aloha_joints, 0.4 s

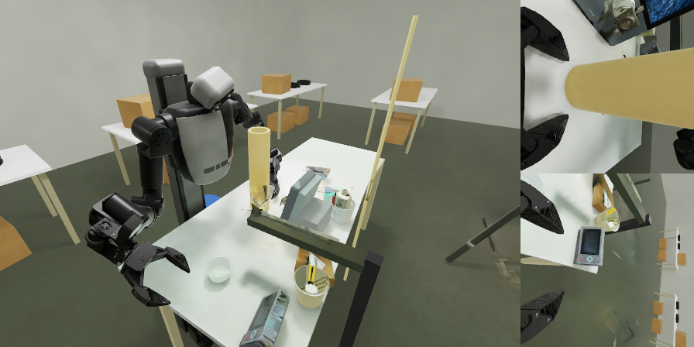R joints 2 -6 -46 -130 31 48 92, 387 -432 225, 77 32 -55, 39 -92 0, 92. L joints 49 53 -1 -84 20 -46 -48, 132 266 22, 26 -86 -43, -96 -29 0, 91. Camera 806 -623 807, -54 69 -48, 79 61 -1
[0.863, 0.918, -0.025, -1.462, 0.346, -0.805, -0.840, 0.99, 0.043, -0.111, -0.797, -2.274, 0.546, 0.833, 1.611, 1.00]

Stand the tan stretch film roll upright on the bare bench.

[0.883, 0.929, -0.011, -1.454, 0.362, -0.824, -0.849, 1.00, 0.043, -0.111, -0.797, -2.274, 0.546, 0.833, 1.611, 1.00]
